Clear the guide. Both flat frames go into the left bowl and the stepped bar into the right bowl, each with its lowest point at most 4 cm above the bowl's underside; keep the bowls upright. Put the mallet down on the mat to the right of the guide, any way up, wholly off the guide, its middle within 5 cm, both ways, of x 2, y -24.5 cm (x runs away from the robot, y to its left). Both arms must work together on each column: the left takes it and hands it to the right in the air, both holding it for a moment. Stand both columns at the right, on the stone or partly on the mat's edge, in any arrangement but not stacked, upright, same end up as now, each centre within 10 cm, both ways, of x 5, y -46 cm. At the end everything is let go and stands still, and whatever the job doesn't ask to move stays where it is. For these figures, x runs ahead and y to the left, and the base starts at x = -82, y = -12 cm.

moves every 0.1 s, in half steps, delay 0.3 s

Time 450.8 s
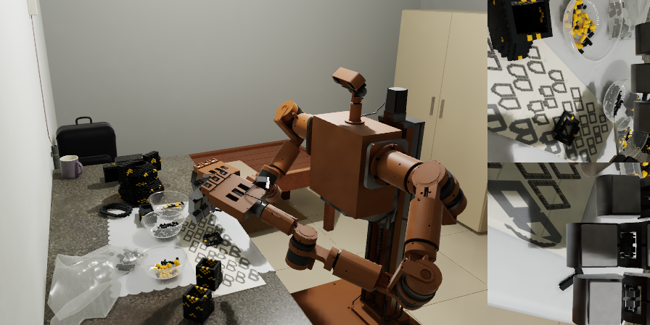C520 R461697675495599488483488402010e532699694 L493660576509593537402515486077e606673492 E491543

R532496611508524500500e537516531
R514498546504510501500e515506513
R504500509
hold
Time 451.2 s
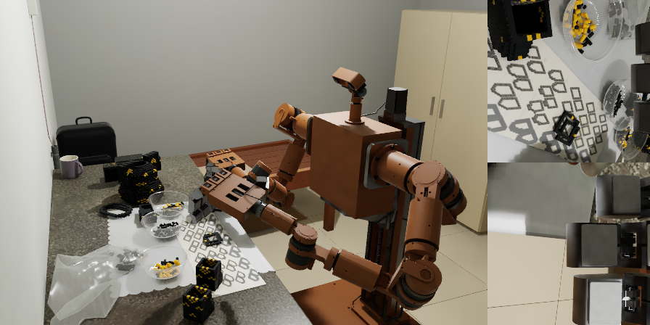C520 R468698713493600495456492410011e544707704 L493660577509593537402515486077e606673492 E491543

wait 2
R498518499e505502505
R497564497e518508518
R502598501e528512527
R507584504e524510524
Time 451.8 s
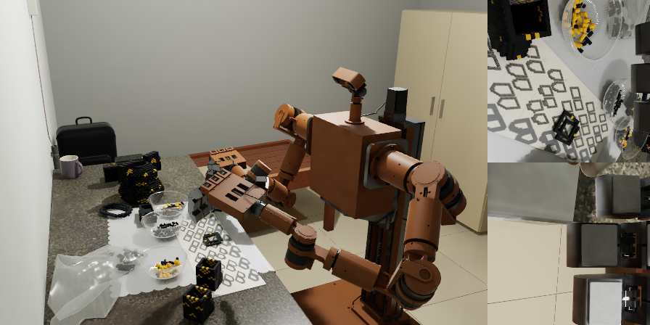C520 R469698716492600496454492412010e546708707 L493660577509593537402515486077e606673492 E491543

R505538504e512504510
R502508501
hold
hold
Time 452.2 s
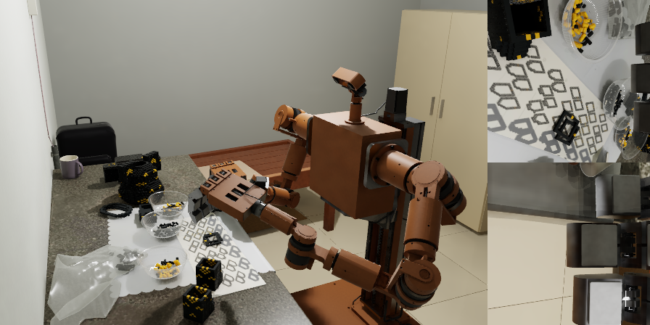C520 R470715716492600495454492412010e550710710 L493660577509593537402515486077e606673492 E491543

hold
R498494499500500500520
R499490498500500500520
R499490496500500500513
R499490496500500500506e479500507
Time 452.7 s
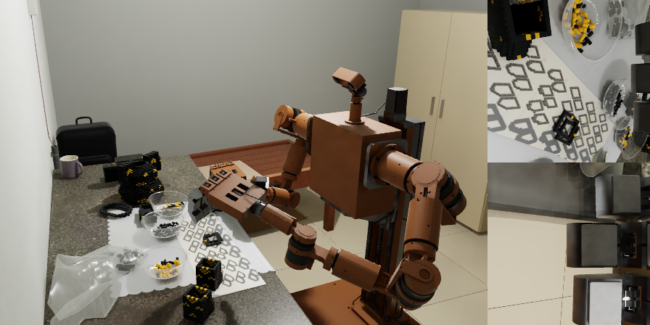C520 R470714716492600496454492412017e550710710 L493660577509593537402515486077e606673492 E491543

R501482498e474500509
R500474500
R500444500
R498416499
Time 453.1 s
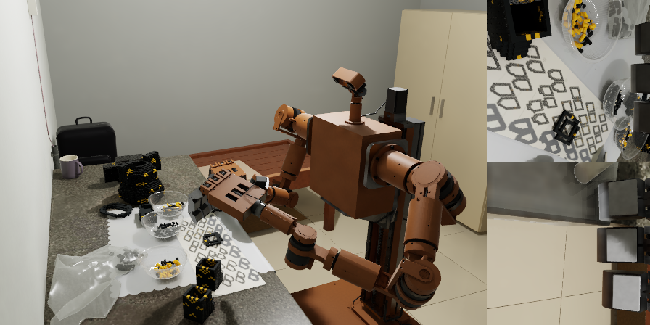C520 R470712715492600496454493412037e548709710 L493660577509593537402515486077e606673492 E491543

R496404499499500502540e457484477
R498406499499500502540e448482477
R498444499499500502516
R499484498
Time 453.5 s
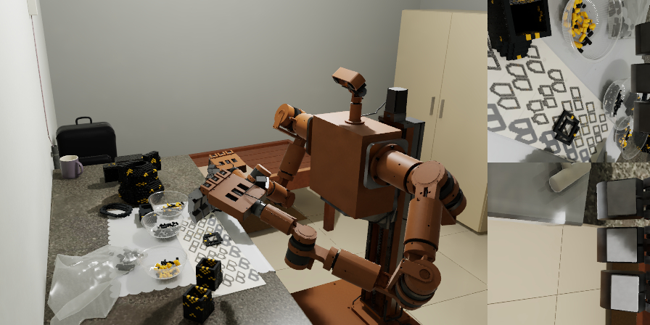C520 R470697715493600496454493412063e543708707 L493660577509593537402515486077e606673492 E491543

hold
hold
hold
hold
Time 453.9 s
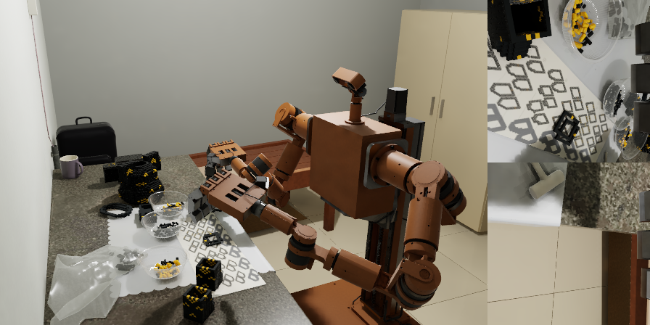C520 R469690716492600496453492412079e538706705 L493660577509593537402515486077e606673492 E491543

L495502495e499502502
L479510477e493506509
L459518455498500501500e485512516
L449526440e478516525
L449538431500504500500e475520530
L458544430502506499500e472520533
L469548433505506497500e474518534
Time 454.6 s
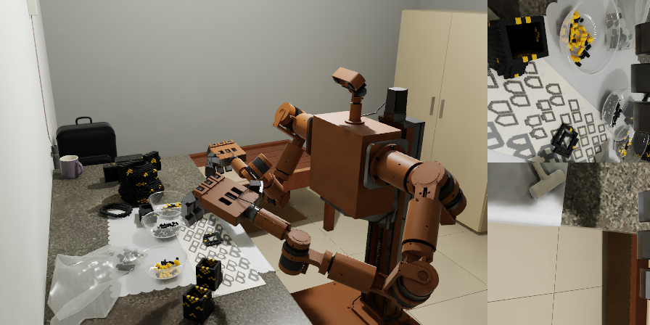C520 R469690716492600496453492412079e538706705 L487662570508593536402514485077e603674495 E491543

L481546444505506497500e477516531
L491538460505506497500e483512524
L498524479505504497500e489506516
L500508494e496502505
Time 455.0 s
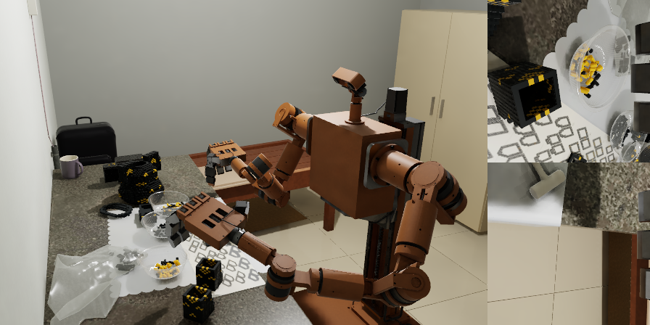C520 R469690716492600496454492412079e538706705 L478673554510592538402516489077e598678501 E491543

hold
hold
hold
hold
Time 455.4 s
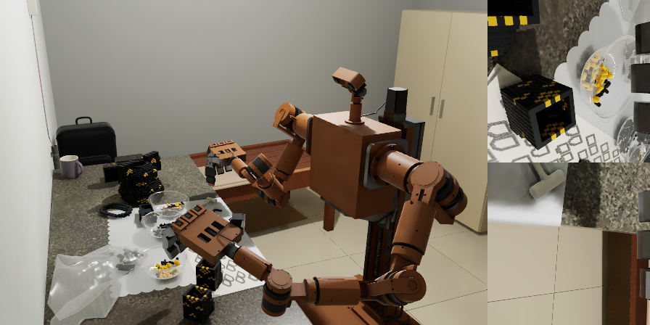C520 R469690716492600496454492412079e538706705 L478676551512591539402517491077e596680504 E491543

L496528493498500501500e499508510
L490592483491500504500e493524533
L495640482489500503500e490534549
L504622493494500500500e494530542
L506554502e496512520
L503514503
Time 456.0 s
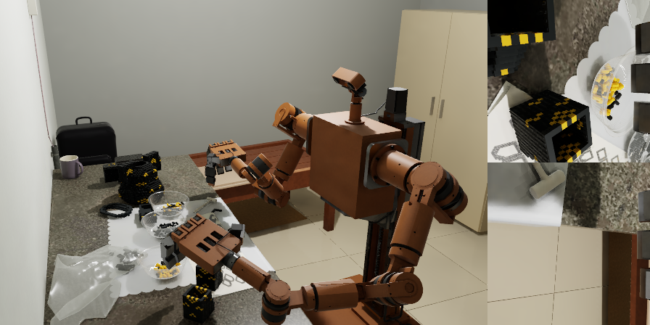C520 R469690716492600496454492412079e538706705 L476693548509594534401514490077e595683508 E491543

L498496499
hold
hold
hold
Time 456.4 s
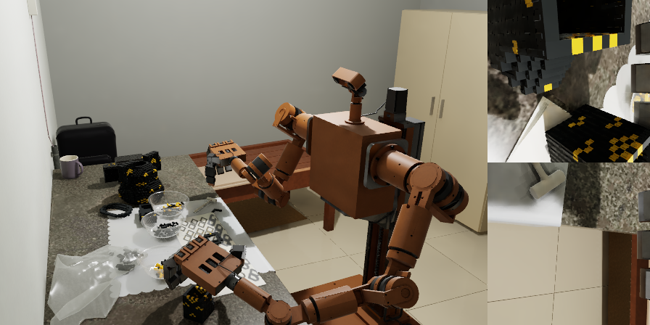C520 R469690716492600496454492412079e538706705 L478701548510594533402515490077e595686512 E491543

hold
L495500503500500500489
L489498503500500500489
L491498502500500500483
L496498501500500500479
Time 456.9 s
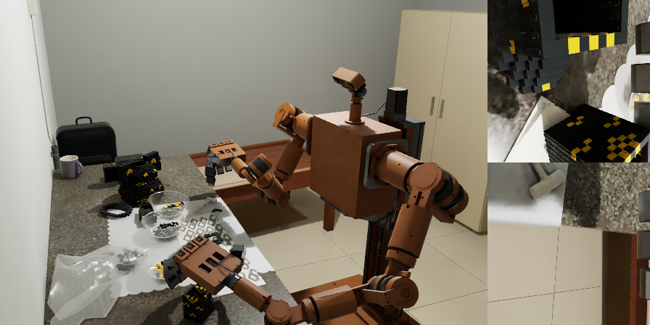C520 R469690716492600496454492412079e538706705 L477701548510594534402514490070e595686512 E491543

hold
hold
hold
hold
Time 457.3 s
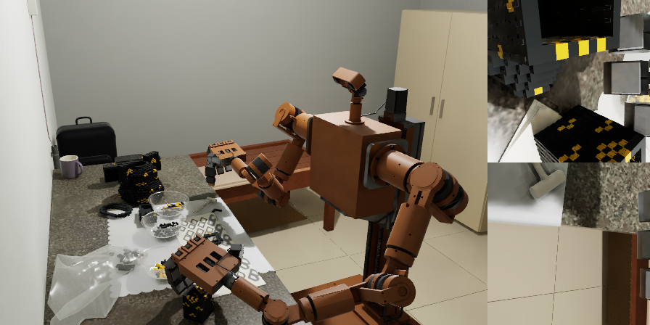C520 R469690716492600496454492412079e538706705 L476701548510594534402514490046e593685513 E491543

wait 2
L502490501
L502480501
L500440500
L498404499
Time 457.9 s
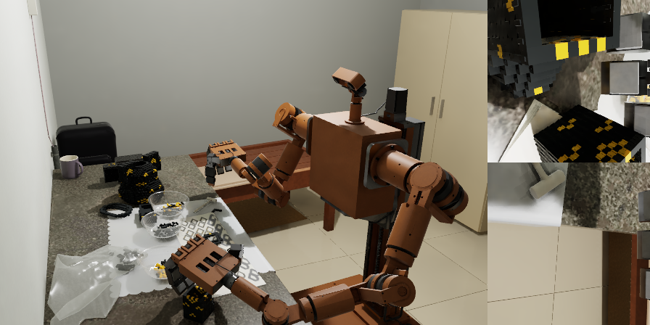C520 R469690716492600496454492412079e538706705 L476700548510594534402515490047e593685512 E491543

L499390498
L497392495
L499436498
L499480498
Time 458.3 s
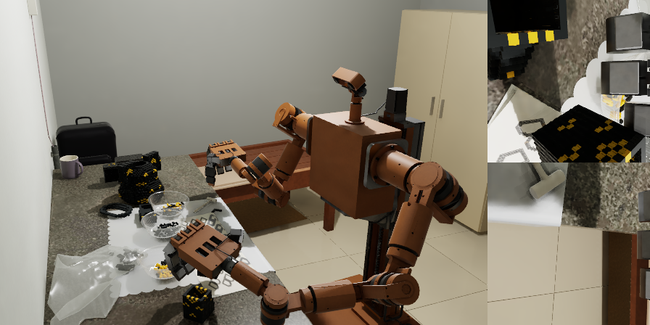C520 R469690716492600496454492412079e538706705 L476683549511593534402515491047e594682508 E491543

hold
hold
hold
hold
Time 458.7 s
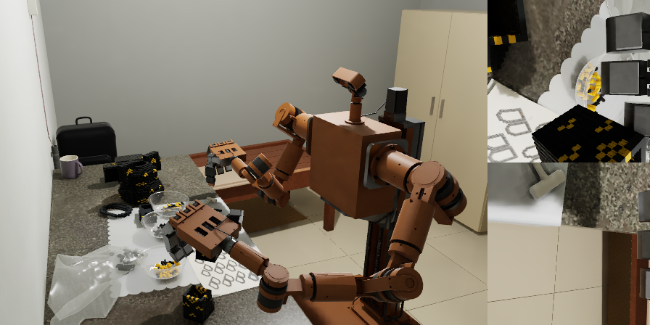C520 R469690716492600496454492412079e538706705 L475674549510594533401514490047e593678504 E491543

hold
L497500503e498500501
L492502514498498501500e498502506
L483504530498494501500e499508510
L477506545498490501500e498512516
L471504558497488503500e498516522
L472506569499486504500e497518526
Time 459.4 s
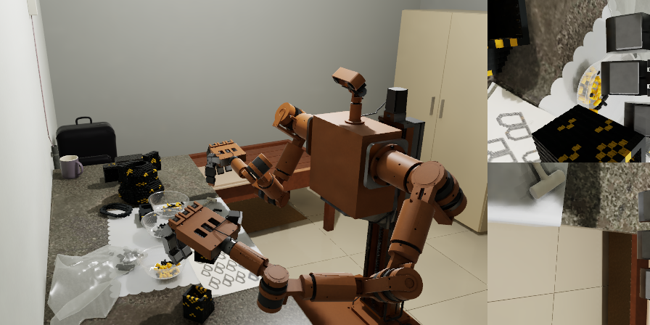C520 R469690716492600496454492412079e538706705 L474675550509594532402513488047e593678505 E491543

L474504576499486504500e498520529
L481500580499484502500e497522532
L486496583499482502500e498522535
L495494584499482502500e500522535
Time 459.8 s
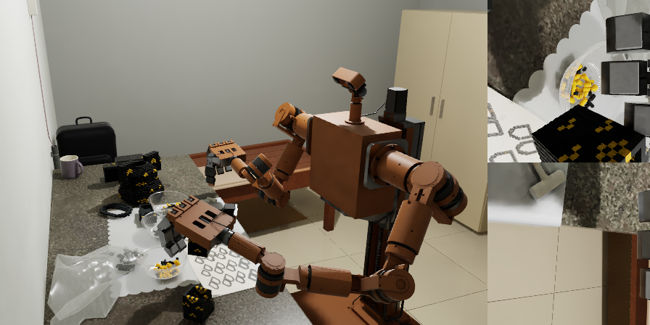C520 R469690716492600496454492412079e538706705 L468677564503595531403510478047e593682510 E491543

L503492582502482501500e500522535
L510490574502482501500e500520535
L518490568502484499500e501518534
L523488559502484499500e501516532
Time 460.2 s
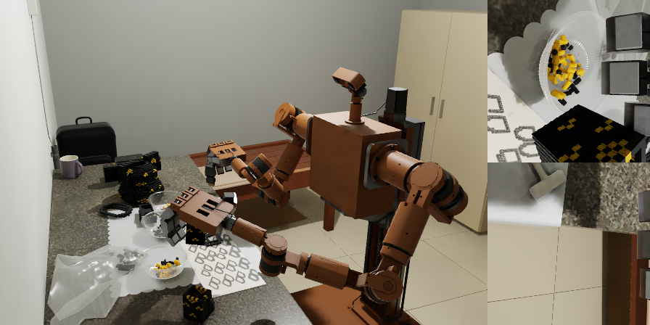C520 R469690716492600496454492412079e538706705 L466676581498595531407509465047e593687517 E491543

L530488556507488496500e502514530
L526490541503488497500e501512525
L524492532503490497500e500510521
L521492523503494497500e502506515
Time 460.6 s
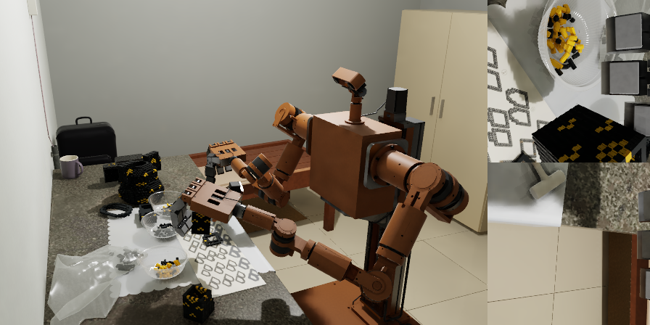C520 R469690716492600496454492412079e538706705 L471674594495595532411511455047e593690523 E491543

L511496513e502504509
L504498507e501500504
hold
hold
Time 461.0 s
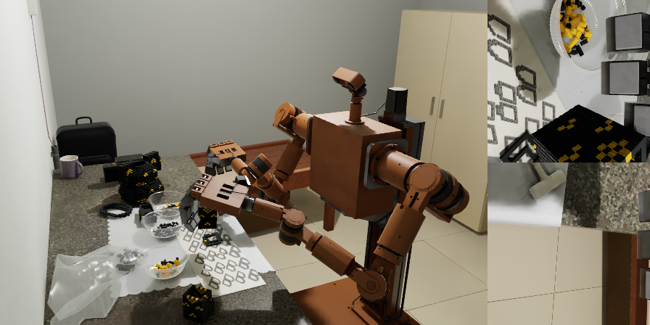C520 R469690716492600496454492412079e538706705 L474673599495594533414513451047e593692527 E491543

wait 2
R494484477494490498500e496492486
R479440421480466496500e481472451
R472378357471434500500e469448414
R484316323471412513500e468426393
R511278331477408529500e474416393
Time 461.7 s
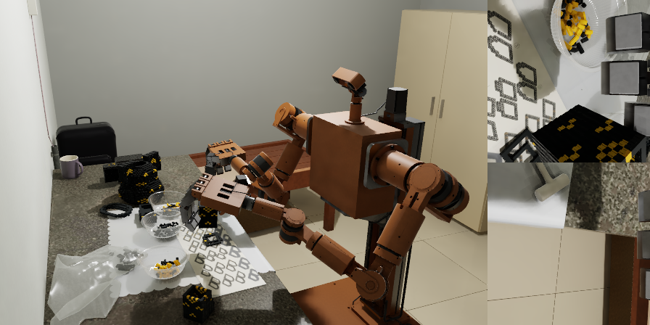C520 R468685709496599489462489408079e537703699 L474673600496594534414513451047e593692527 E491543

R533286370485422539500e485422413
R536352425493450533500e495448446
R518438472498480514500e498478479
R504488495
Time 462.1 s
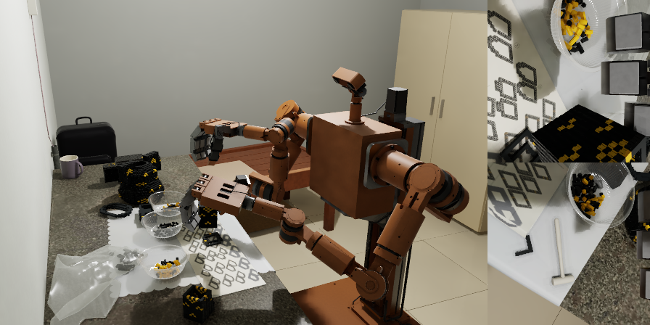C520 R469644676492595471526474407079e532691683 L475673599496594534414513451047e593692527 E491543

hold
hold
hold
R497500497502498501500e501502502
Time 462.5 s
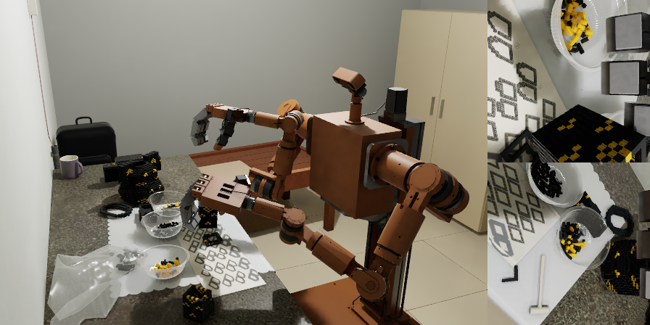C520 R471637672489594469536475410079e532686678 L475673599496594534414513451047e593692527 E491543

R489504488506494502500e508510509
R480512476510486501500e516520515
R472520461516480503500e525528522
R467530447518474503500e533536528
R467540434516466503500e542542535
R473550421513462504500e550544542
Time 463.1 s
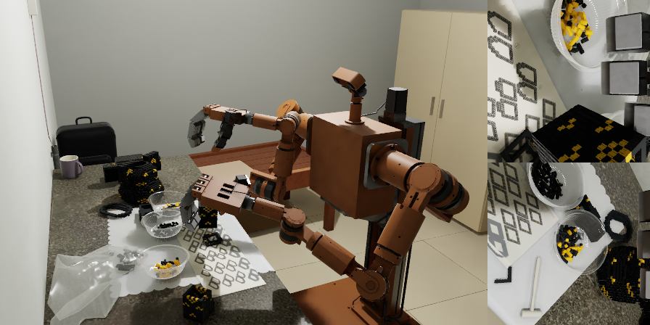C520 R468638669490596474542480411079e534689680 L475673599496594534414513451047e593692527 E491543

R481558413509458505500e558544546
R492564410503456503500e563542549
R506566414496458501500e565536550
R518560422490460499500e569532551
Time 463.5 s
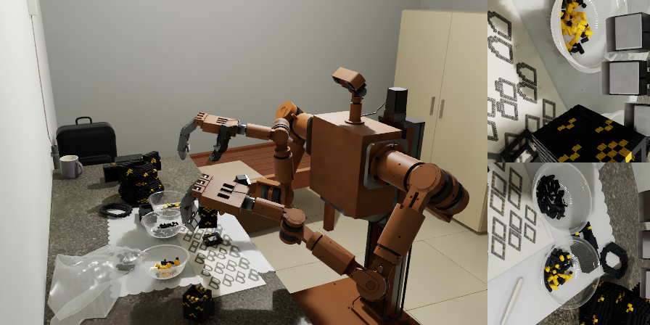C520 R462647654492598482563491423079e543697687 L475673599496594534414513451047e593692527 E491543

R526554432484462499500e570526553
R532544447477466500500e569522555
R534536462476474497500e566516552
R532526476474480497500e562508545
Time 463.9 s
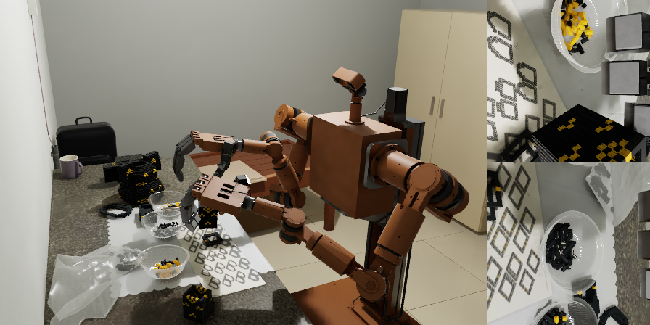C520 R465660635497597474585489449079e558705699 L475673599496594534414513451047e593692527 E491543

R528516489476484497500e555504541
R521510500478488498500e544502536
R516504503482494497500e532500526
R510502503490498497500e519498514
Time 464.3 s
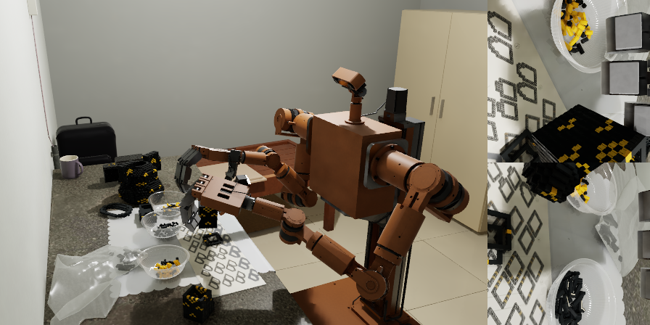C520 R471665630503591459591481464079e569707707 L475673599496594534414513451047e593692527 E491543

Re507498504
hold
hold
hold
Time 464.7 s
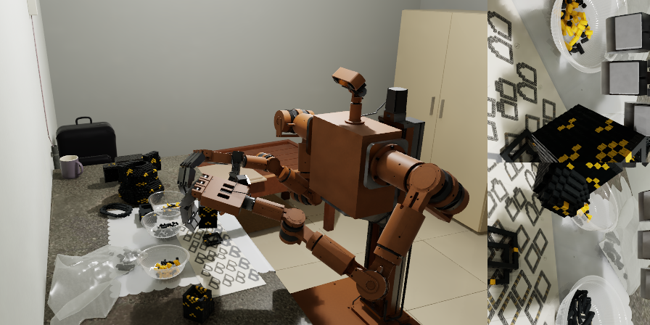C520 R473667630507586450592475471079e575708712 L475673599496594534414513451047e593692527 E491543

hold
R498510487e507496496
R499534454e529484479
R508552427e548474464
R517542434e544474469
R509518469e521488485
